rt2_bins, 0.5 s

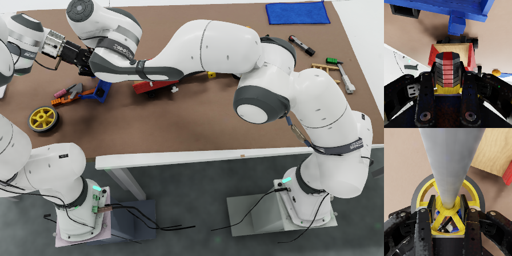R 425 267 161, 35 5 -94, -81 -48 -33, 39. L 425 303 116, -16 -81 -56, 99 -12 -11, 33. Camera -235 17 914, 44 -3 -90, -6 -100 0

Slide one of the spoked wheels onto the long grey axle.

0 128 128 128 129 128 128 110 128 127 128 128 128 128 254
